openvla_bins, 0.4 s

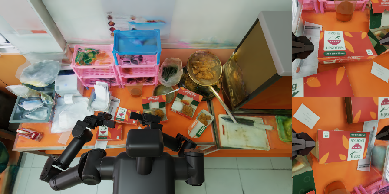R -37 164 1261, -36 13 92, 19 -96 21, 0. L -263 143 1272, 36 -6 93, -18 97 13, 0. Camera 1300, 0 -42 -91

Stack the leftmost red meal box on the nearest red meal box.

127 130 143 127 136 126 0 131 125 145 128 128 128 0
